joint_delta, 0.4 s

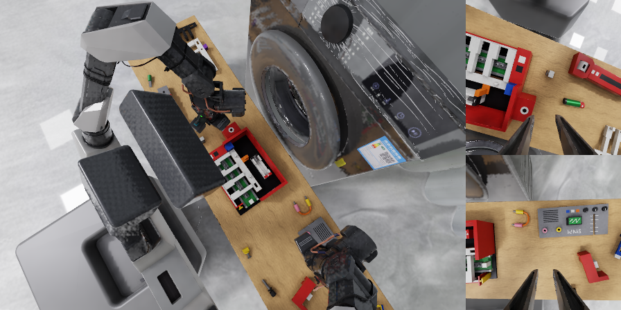R joints 4 92 -59 33 -1 6, 285 -314 490, 1 1 -100, -6 -100 -1, 15. L joints -38 105 -69 34 19 128, 294 164 470, 8 7 -99, -30 95 5, 23. Camera 186 -105 1167, 13 19 -97, 83 -56 0

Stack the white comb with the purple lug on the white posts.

R500500500500500500499 L578446565450518455509
